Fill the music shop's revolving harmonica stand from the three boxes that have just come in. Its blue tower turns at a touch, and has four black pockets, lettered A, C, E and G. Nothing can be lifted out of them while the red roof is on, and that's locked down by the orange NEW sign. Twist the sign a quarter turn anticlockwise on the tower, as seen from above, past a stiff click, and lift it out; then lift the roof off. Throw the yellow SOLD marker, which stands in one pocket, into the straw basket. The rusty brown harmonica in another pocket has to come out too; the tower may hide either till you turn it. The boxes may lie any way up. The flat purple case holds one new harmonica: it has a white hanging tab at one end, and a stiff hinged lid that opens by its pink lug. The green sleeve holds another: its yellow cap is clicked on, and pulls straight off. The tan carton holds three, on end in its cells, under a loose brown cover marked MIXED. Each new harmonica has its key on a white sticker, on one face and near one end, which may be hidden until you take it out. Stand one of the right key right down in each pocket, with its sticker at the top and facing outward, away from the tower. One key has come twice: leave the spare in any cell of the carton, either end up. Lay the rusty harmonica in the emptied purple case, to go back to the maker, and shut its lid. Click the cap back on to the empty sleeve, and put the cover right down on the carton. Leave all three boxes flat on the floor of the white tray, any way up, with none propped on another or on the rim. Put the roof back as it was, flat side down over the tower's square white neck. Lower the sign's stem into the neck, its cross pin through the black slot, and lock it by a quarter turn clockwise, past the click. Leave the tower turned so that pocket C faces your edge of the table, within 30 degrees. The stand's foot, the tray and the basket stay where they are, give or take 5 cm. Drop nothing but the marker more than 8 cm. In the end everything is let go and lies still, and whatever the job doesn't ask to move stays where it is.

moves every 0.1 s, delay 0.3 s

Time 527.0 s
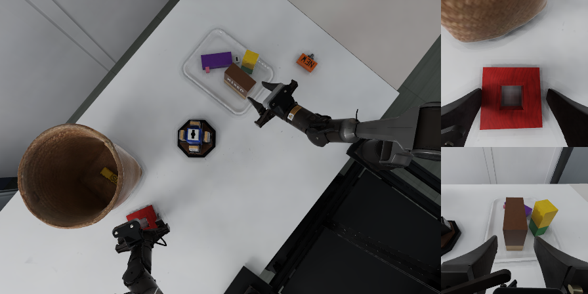C587 R527708301435550557566501575058 L440729200482587546592499539100

L496499499
L496500499
L496500499
L496499499
L496499499
L496499499
L497499499
L497500499
L497500499
L497500499
L498500499
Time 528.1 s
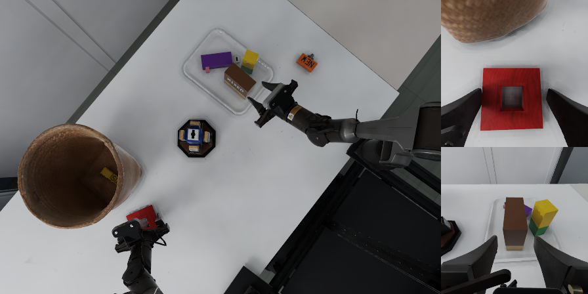C587 R527708301435550557566501575058 L440729200481587546592499539100

L498499499
L498499499
L498500499
L498500499
L498499499
L498499499
L498500499
L498500499
L498499499
L498499499
L498500499
L498500499
L498499499
L498500499
L498500499
L498499499
L498499499500500501460
L498500499500499501460
L498500499500499501460
L498500498500499501460
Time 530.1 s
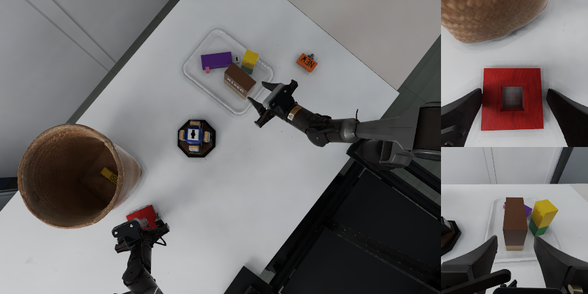C587 R527708301435550557566501575058 L439729200481587546592499539094

L498499498500499501460
L498500498
L498500498
L498500498
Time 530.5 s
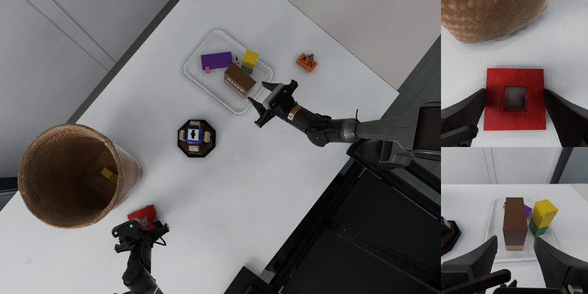C587 R527708301435550557566501575058 L439729200481586546592500539088

L499500498
L499500498
L499500498
L499500498
L499500498
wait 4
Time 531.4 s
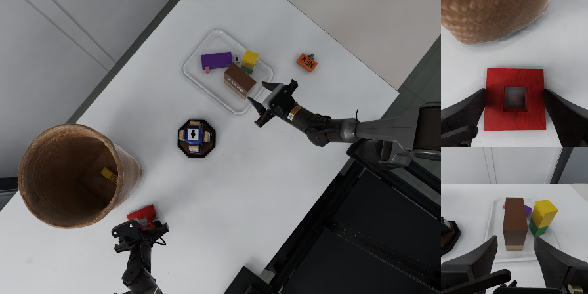C587 R527708301435550557566501575058 L439729200480586546592500539088

L500487498
L501475498
L510471509500503500490
L519471521501506500490
L525473530501508500490
L520480525501507500490
L520481524501506500490
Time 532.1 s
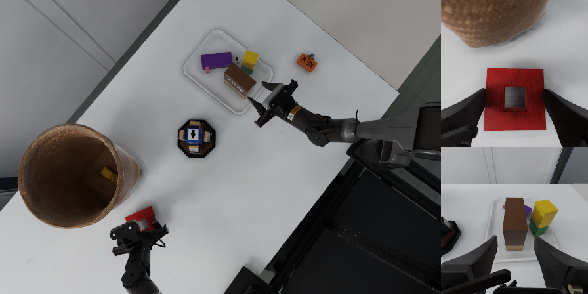C587 R527708301435550557566501575058 L440724200479587545592501539088

L521479526501507500490
L524475529501507500490
L519480523501506500490
L519480523500506500490
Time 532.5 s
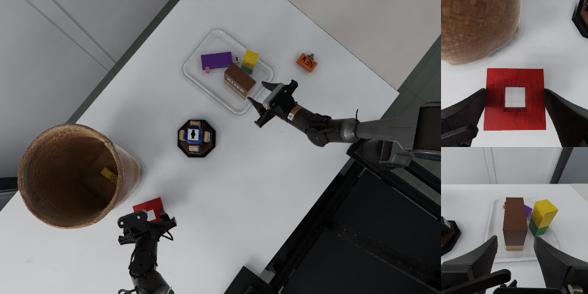C587 R527708301435550557566501575058 L447718208483587547595501532088

L521478525500507500490
L524475529500508500490
L520479522501506500490
L520480522501506500490
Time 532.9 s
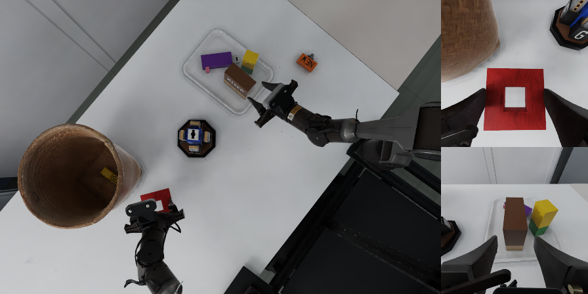C587 R527708301435550557566501575058 L454713216487587548597501525088

L522478524501507500490
L523474528501507501490
L519479522500506501490
L519479522500506501490
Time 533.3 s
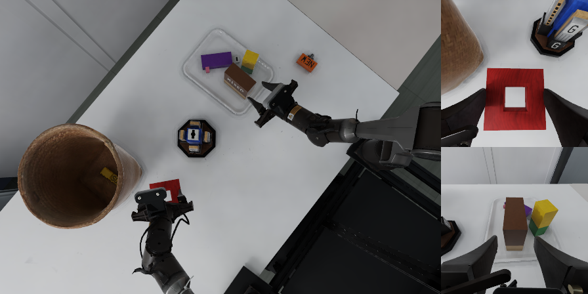C587 R527708301435550557566501575058 L461708224491587549598500517088

L521478524500506500490
L523476526501507500490
L519480521501505500490
L516483517500505500490
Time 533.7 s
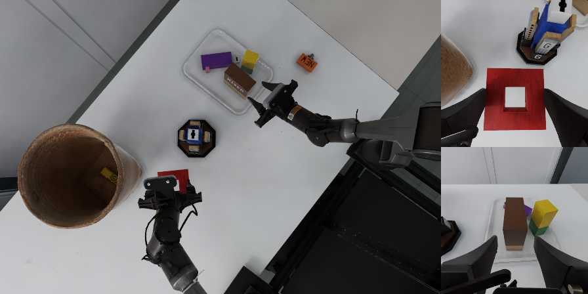C587 R527708301435550557566501575058 L468703232495587550600500510088

L514485515500504500490
L513486515500504501490
L511489513499503500490
L509492510
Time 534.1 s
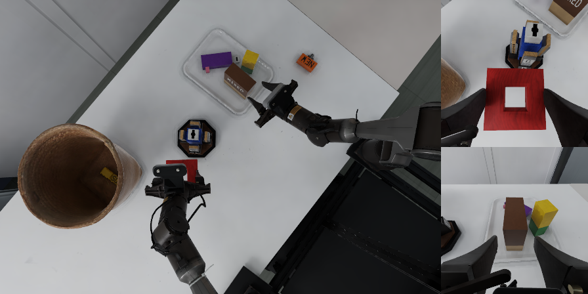C587 R527708301435550557566501575058 L474697240498586551600500503088

L507493508499502500490
L506494506
L505494506
L505494507500502500490
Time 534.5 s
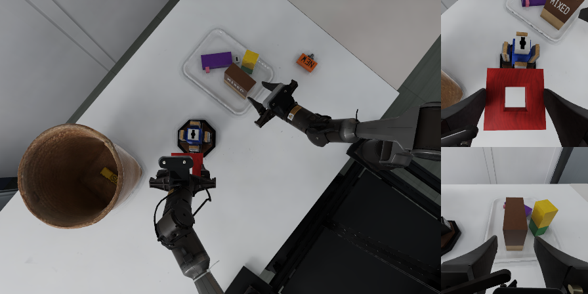C587 R527708301435550557566501575058 L477694244500586551600501500088

L505494507
L503495505
L502496503
L500497502
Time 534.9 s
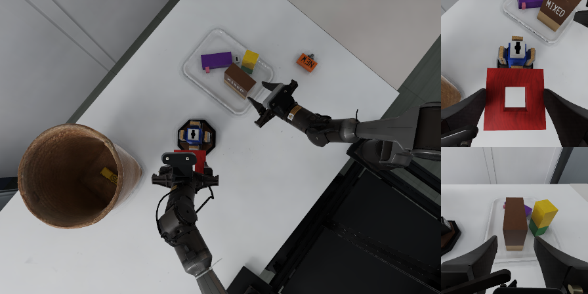C587 R527708301435550557566501575058 L479693246501586551600501498088

L500498501
L500498501
L500498501
L500498501
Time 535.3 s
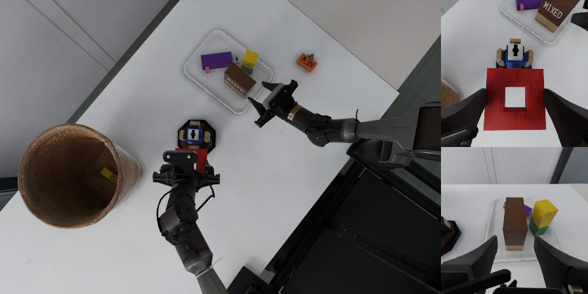C587 R527708301435550557566501575058 L480692247501586551600500497088

L500498501
L500498501
hold
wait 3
L500500514
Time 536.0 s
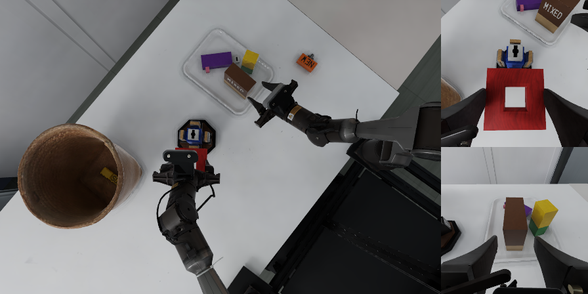C587 R527708301435550557566501575058 L480692247501586550600501497088

L501500529
L502501537500501500490
L502501536
L502501527
L501501521
L501500518500501500490
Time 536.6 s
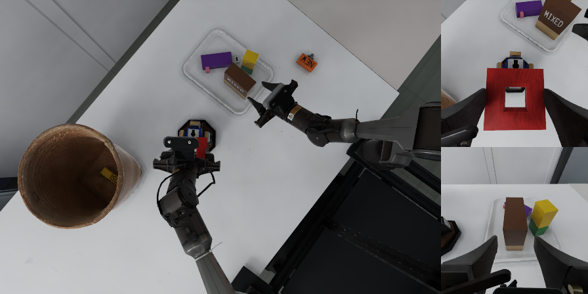C587 R527708301435550557566501575058 L480692256501586550600501496088

L500500516
L501500513
L501500511
L501499509
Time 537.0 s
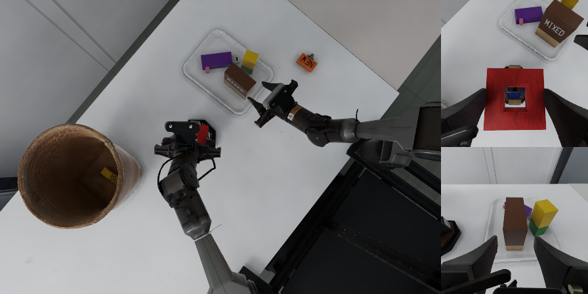C587 R527708301435550557566501575058 L480693264502587550600501496088

L500499506
L499502503
L499505501
L499506501
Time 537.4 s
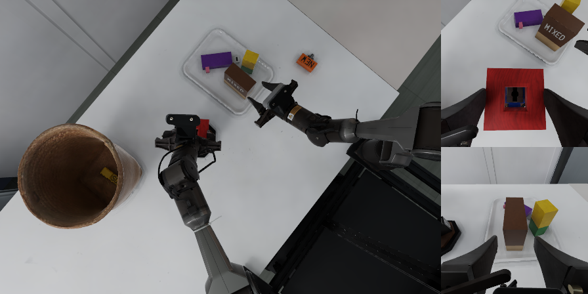C587 R527708301435550557566501575058 L481693268502587550600501495088

L499505501
L499503501
L499502501
hold
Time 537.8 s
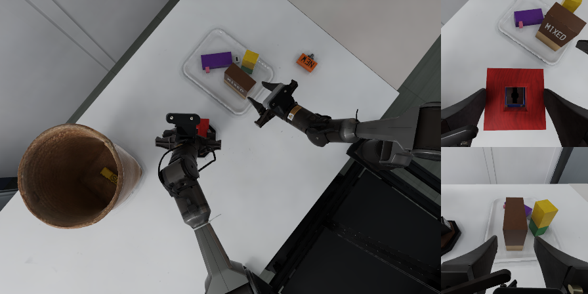C587 R527708301435550557566501575058 L481694268502587549600500495088

hold
hold
hold
hold
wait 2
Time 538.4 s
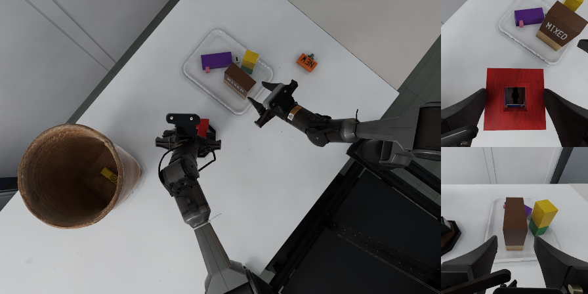C587 R527708301435550557566501575058 L481695268502587549600500495088

hold
hold
L501500500
L502502500
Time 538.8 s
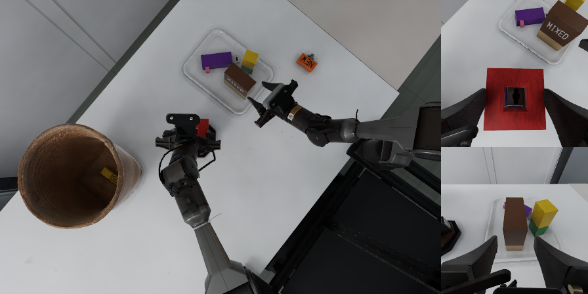C587 R527708301435550557566501575058 L480696268502587550600501495088

L502502500
hold
hold
L500498500
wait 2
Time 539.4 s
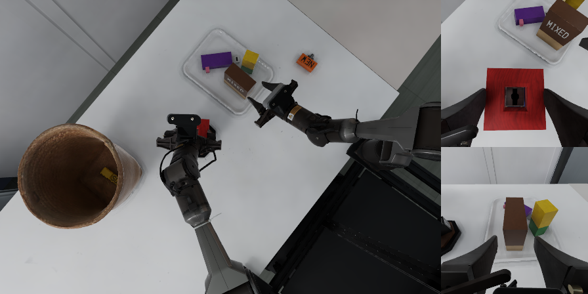C587 R527708301435550557566501575058 L481696268502587550600501495088

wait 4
L500500500
L500503500
L499504500
L499505500
L499506500
L499507500
L499505500
L499504500
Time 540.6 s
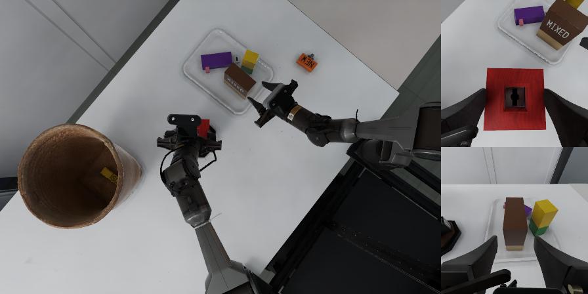C587 R527708301435550557566501575058 L481697268502587550600501495088

L499503500
L499503500
L499503500
L499503500
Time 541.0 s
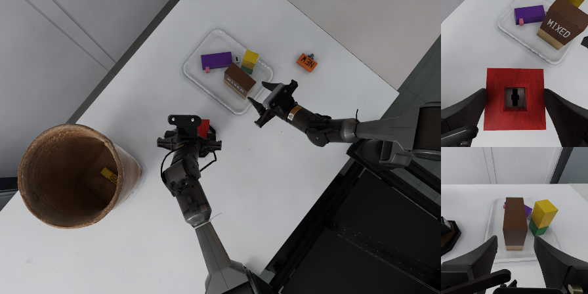C587 R527708301435550557566501575058 L481698268502586550600501495088

L499503500
L499503500
L499503500
L499503500
L500503500
L500503500
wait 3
L500504500
L500506500
L500508500
L499508500
L500506500500500500514
L500503500500500500513
L500501500500500500511
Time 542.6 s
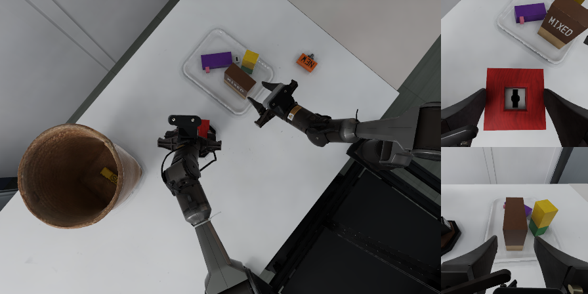C587 R527708301435550557566501575058 L481700268502587550600501495088

hold
hold
hold
hold
